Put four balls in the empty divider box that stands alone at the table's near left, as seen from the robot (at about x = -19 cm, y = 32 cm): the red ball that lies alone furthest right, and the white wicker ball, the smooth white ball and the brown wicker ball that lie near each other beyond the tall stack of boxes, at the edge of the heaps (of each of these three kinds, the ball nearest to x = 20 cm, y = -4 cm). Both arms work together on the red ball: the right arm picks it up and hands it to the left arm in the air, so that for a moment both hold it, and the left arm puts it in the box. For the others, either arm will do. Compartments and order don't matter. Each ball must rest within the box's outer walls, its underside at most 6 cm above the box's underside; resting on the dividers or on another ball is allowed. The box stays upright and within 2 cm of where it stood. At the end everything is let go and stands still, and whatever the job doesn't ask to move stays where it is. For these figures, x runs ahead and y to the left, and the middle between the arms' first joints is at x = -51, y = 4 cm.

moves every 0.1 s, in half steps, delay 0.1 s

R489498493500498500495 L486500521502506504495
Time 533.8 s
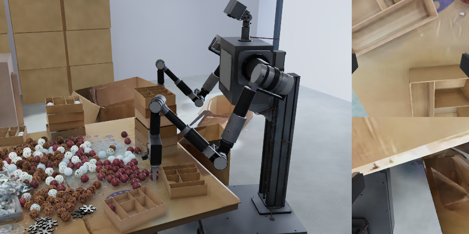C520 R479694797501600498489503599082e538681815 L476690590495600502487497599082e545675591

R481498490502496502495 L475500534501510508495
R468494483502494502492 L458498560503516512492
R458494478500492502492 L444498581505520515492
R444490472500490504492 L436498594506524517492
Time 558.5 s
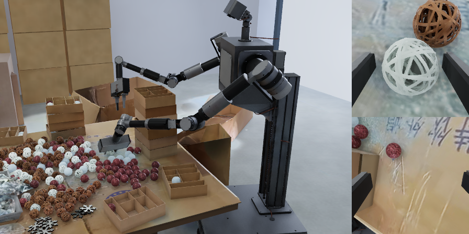C520 R418679769505587451439541567070e496648808 L410719706470569566591499542051e513645623

L500502498498500500492
L500500500500500500492
L500500500500500500492
L500500500500500500492
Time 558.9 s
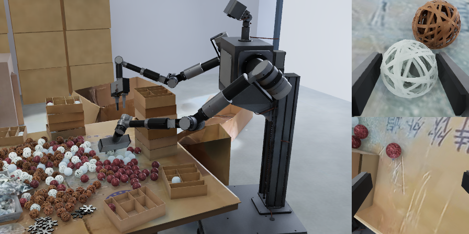C520 R418679769505587451439541567070e496648808 L410719705470569565591499542039e512645622

L500500500500500500492
L500500500500500500492
L500500500500500500492
L500500500500500500492
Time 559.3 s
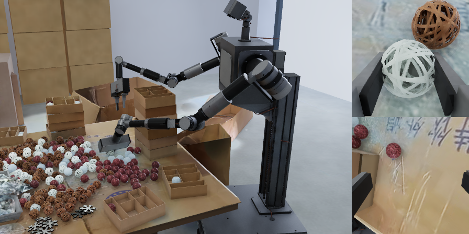C520 R418679769505587451439541567070e496648808 L410719706470569565591499542031e513645621

L500500500500500500495
L505478492500500500495
L508458481500500500506
L518440458
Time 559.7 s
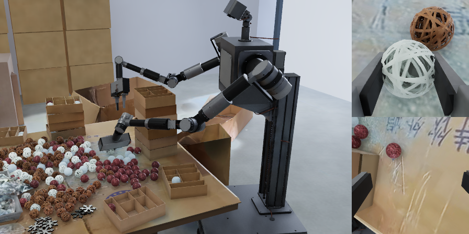C520 R418679769505587451439541567070e496648808 L410715705470569566591499542031e513647618

L530426443
L546440418491494493500
L558454399483488486500e522518400
L563466392480484484500e521510408
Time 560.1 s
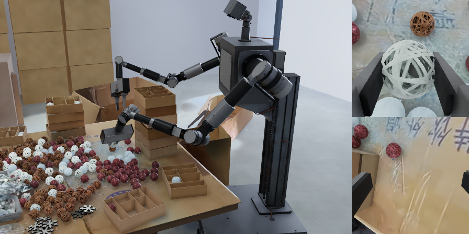C520 R418679769505587451439541567070e496648808 L420700688471575560588496547031e518653599

L565474390476482483500
L567476392476482483500
L569476392478482482500
L575478397478482482500
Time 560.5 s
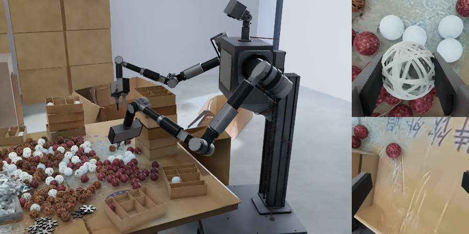C520 R418679769505587451439541567070e496648808 L435695665476588542580494560031e522654583

L580482401476482481500
L591486411476482481500e522506464
L597488419478482482500e525510470
L607496432478482480500
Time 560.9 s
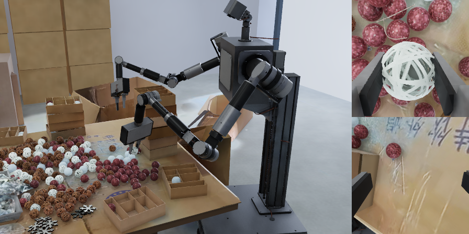C520 R418679769505587451439541567070e496648808 L454692645485596522570495571031e526654574

L612500441478482482500
L616504449478482482500
L619508452478482480500
L604522464485490486500
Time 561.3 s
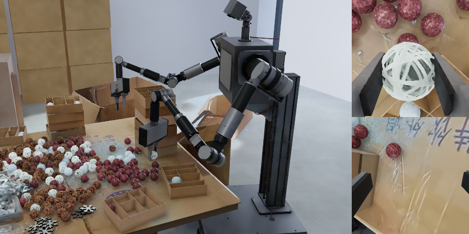C520 R418679769505587451439541567070e496648808 L479692633498600503558499582031e533658569

L591536473494496495500
L566538481e558536484
L543536488e545530494
L520520496
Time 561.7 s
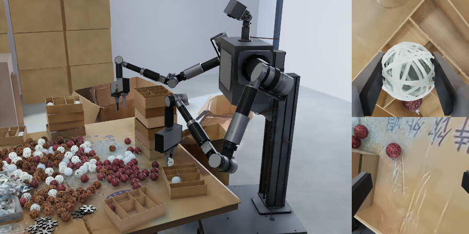C520 R418679769505587451439541567070e496648808 L493700629500600501556499583031e541663566

L506506499
hold
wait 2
L498516498
L496530498
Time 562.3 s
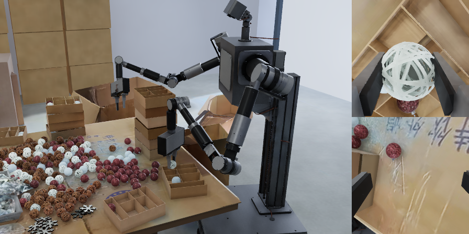C520 R418679769505587451439541567070e496648808 L494701629500600502556499583031e544665566

L498534498
L502534500
L502518500498500498514
L502504498498500498514e503508508
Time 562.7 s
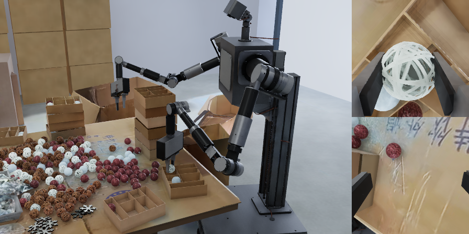C520 R418679769505587451439541567070e496648808 L493707629500600501556499583036e545666565

L500500500500500500505e505506507
hold
hold
hold
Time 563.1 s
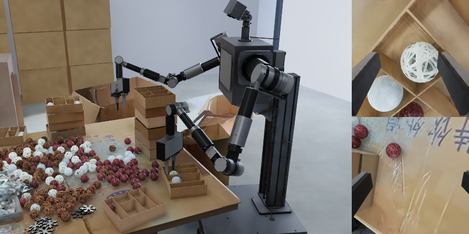C520 R418679769505587451439541567070e496648808 L493707628500600500556500583045e546667566

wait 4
L496480502
L492460501
L461454510507504507515
L432456517513510511515
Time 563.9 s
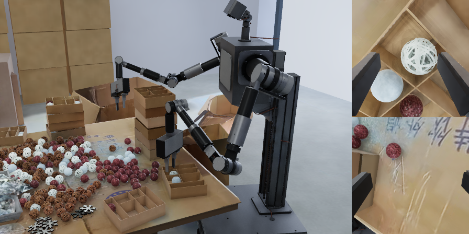C520 R418679769505587451439541567070e496648808 L492703629500600501557499582050e543666567

L405460521517512516500
L389464523520512518500
L383474522520512518500
L381480522520514518500
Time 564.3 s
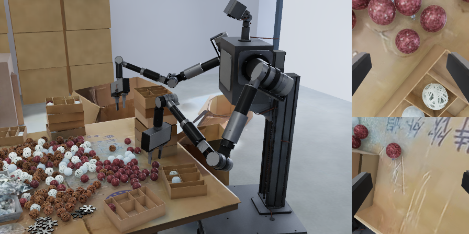C520 R418679769505587451439541567070e496648808 L472695634489598515565495576059e537661568

L386486537520514518500e475494528
L391490549520512518500e474498540
L406496573522514518500
L415500584520514518500
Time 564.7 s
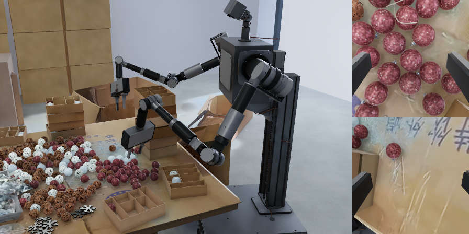C520 R418679769505587451439541567070e496648808 L445693645477591535575494566059e531659575

L430504598520514516500
L437504606520514516500
L447506609520514516500
L453506612522516518500
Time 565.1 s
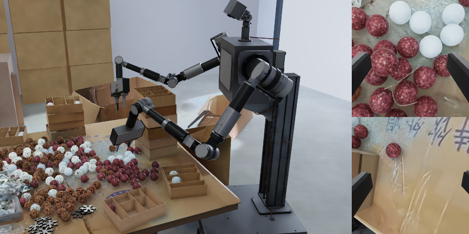C520 R418679769505587451439541567070e496648808 L431694667470581551582494557059e527660586

L456508614522516518500e493512574
L456510614520514516500e490506579
L456510616520514516500
L458510614520514516500
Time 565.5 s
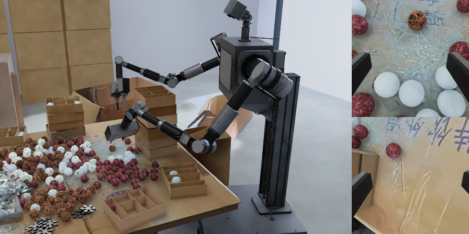C520 R418679769505587451439541567070e496648808 L422695689467569565588498547059e524660599

L465528593513508509500
L471546573
L481544548
L489534529
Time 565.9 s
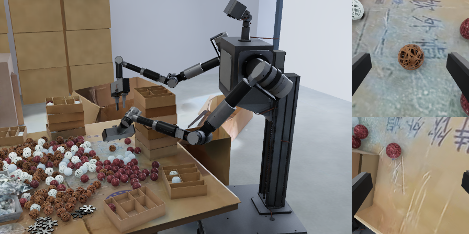C520 R418679769505587451439541567070e496648808 L415703708467561572591499542059e520657612

L495518512e488486501
L500504504e493492489
hold
hold
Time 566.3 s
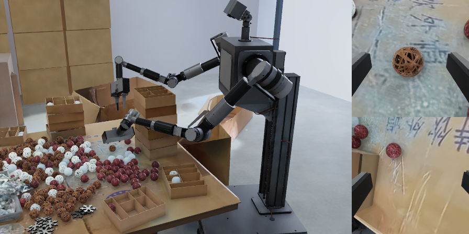C520 R418679769505587451439541567070e496648808 L415706710467561572591499542059e519655614

hold
hold
hold
L497516506500500500495
L495532514500500500495
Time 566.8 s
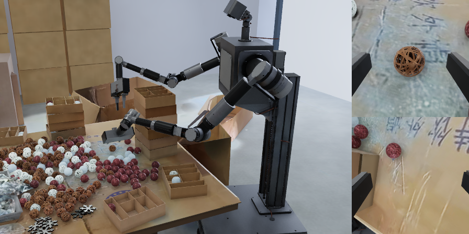C520 R418679769505587451439541567070e496648808 L414706709467561572590500543058e519654615

L494538518
L492538517
L492532519e480470522
L492528519e478466522
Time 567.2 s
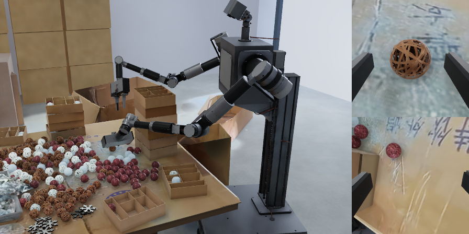C520 R418679769505587451439541567070e496648808 L412714713467561572590499543056e517651620

L493526513
L495520514
L495510510500500500495
L497504506500500500495
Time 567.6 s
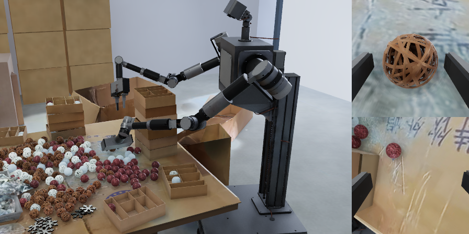C520 R418679769505587451439541567070e496648808 L411720716467562571591500542053e514645625

L498500502500500500492
L500500500500500500492
L500500500500500500492
L500502500500500500492
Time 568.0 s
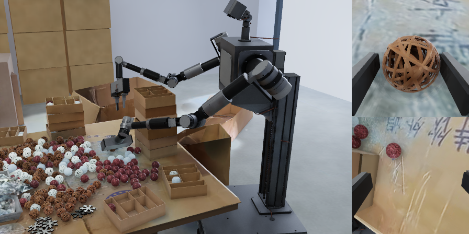C520 R418679769505587451439541567070e496648808 L411720716467562571591500542044e513644627

L500500500500500500492
L500500500500500500492
L500500500500500500492
L500500500500500500492
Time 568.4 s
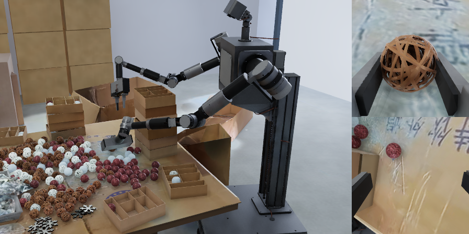C520 R418679769505587451439541567070e496648808 L411720716467562571591500542033e513644627

L500500500500500500492
L500500500500500500492
L500500500500500500495
L505480488500500500506
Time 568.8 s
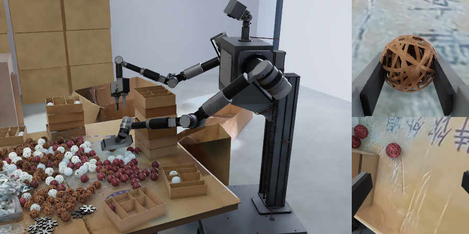C520 R418679769505587451439541567070e496648808 L411720716467562571591500542031e514646624

L510460477
L521446452
L530434437
L539444409488502497500
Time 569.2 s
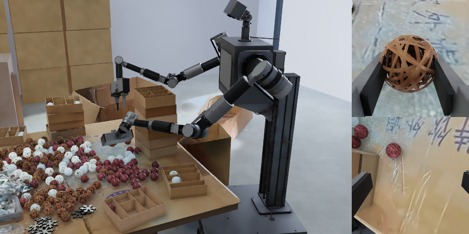C520 R418679769505587451439541567070e496648808 L414706708467561572590499543031e516651610

L545458390479502492500e507498390
L544468382471504491500e498482401
L544476380465506490500
L544474382467504489500
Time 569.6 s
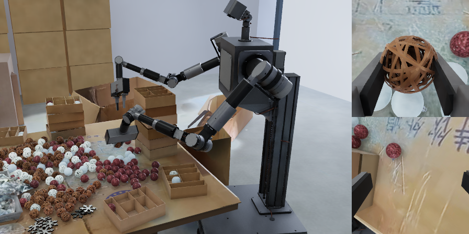C520 R418679769505587451439541567070e496648808 L424702687474575560592500540031e518652592

L546476380467504489500
L552476383465504488500
L560476387465504488500e505480450
L572480399467504489500e512494459
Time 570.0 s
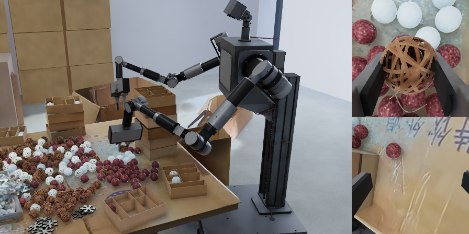C520 R418679769505587451439541567070e496648808 L436697662483590539593501537031e517645578

L582482408469504489500
L596486421467506489500
L607490432465504488500
L615494451467504489500e520528502
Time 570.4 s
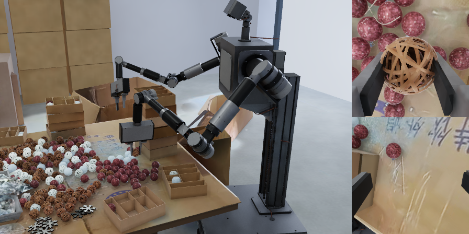C520 R418679769505587451439541567070e496648808 L455693643493599515594501534031e520644570

L620498466467506489500e522546522
L626504486469506487500
L628504491467506487500
L627504493467506487500e524562559
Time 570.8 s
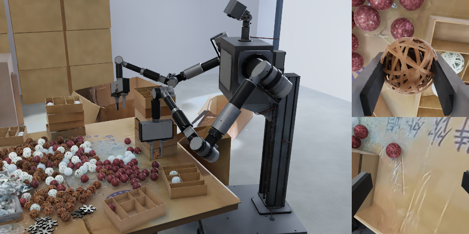C520 R418679769505587451439541567070e496648808 L484692635503599486595501530031e524651574

L627504493467506487500e539580574
L615524499483504490500
L595538495494502495500
L567538489e567560509
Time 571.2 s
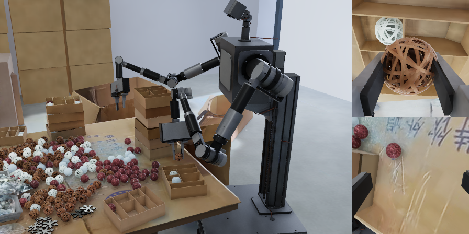C520 R418679769505587451439541567070e496648808 L505695633508595471596500528031e530662582

L543534492e567558517
L524520500
L508506501
hold
